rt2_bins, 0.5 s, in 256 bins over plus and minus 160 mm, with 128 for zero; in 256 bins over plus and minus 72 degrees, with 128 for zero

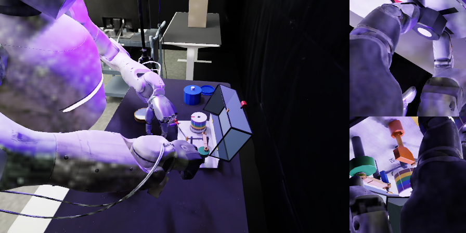R 479 -149 124, -2 28 -96, -93 -36 -9, 78, tips -59 -48 196, -59 -143 202, -27 -77 97, -7 -80 92, 12 -87 82. L 364 -1 76, -19 -50 -85, 96 -29 -4, 20, tips -46 77 188, -44 113 194, -27 81 97, -7 82 90, 12 88 79. Camera 516 -567 653, -10 77 -63, 99 13 0

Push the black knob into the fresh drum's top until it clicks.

0 128 128 128 128 128 128 39 128 128 128 128 128 128 128 128 128 128 128 128 128 128 128 128 128 143 128 128 128 236 128 128 128 128 128 128 128 128 128 128 128 128 128 128 128
